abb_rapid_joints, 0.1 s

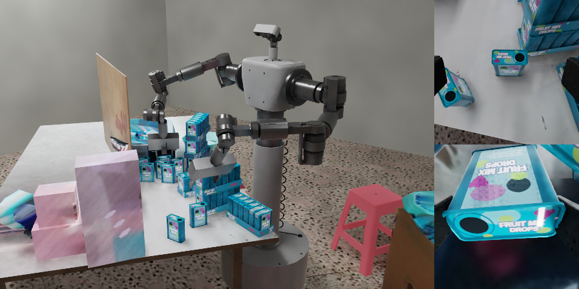R joints -20 69 3 -76 69 107 -8, 428 -383 92, -19 -38 -90, 90 -44 -1, 73. L joints 3 59 -1 -62 -127 74 75, 580 266 242, -10 -64 -76, -99 16 -1, 94. Camera 1334 1479 922, -53 -78 -34, -83 56 0
T_ROB_R: MoveAbsJ [-20.0,69.1,3.3,-76.2,69.3,106.9,-8.4], vmax, fine, tool0;
T_ROB_R: g_MoveTo 72.8;
T_ROB_L: MoveAbsJ [3.0,58.8,-0.5,-62.2,-126.8,74.1,74.5], vmax, fine, tool0;
T_ROB_L: g_MoveTo 93.8;

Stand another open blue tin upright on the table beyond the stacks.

T_ROB_R: MoveAbsJ [-19.3,69.4,3.7,-76.3,69.7,108.0,-7.2], vmax, fine, tool0;
T_ROB_R: g_MoveTo 64.3;
T_ROB_L: g_MoveTo 94.0;
